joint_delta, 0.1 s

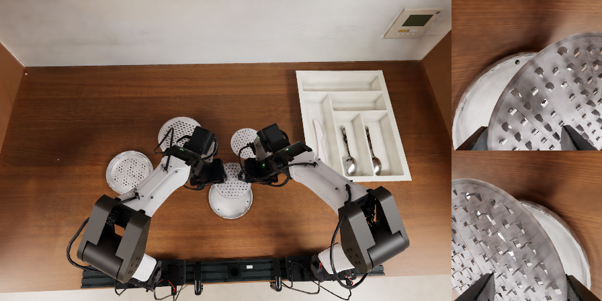R joints 25 96 57 -37 -26 27, 268 -43 80, 0 48 -88, 1 -88 -48, 41. L joints -28 96 58 -38 22 -31, 267 43 80, 0 -44 -90, 3 -90 44, 42. Camera 35 45 931, 36 -3 -93, -3 -100 2

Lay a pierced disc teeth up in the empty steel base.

R512499466534484518499 L495481463524514492499
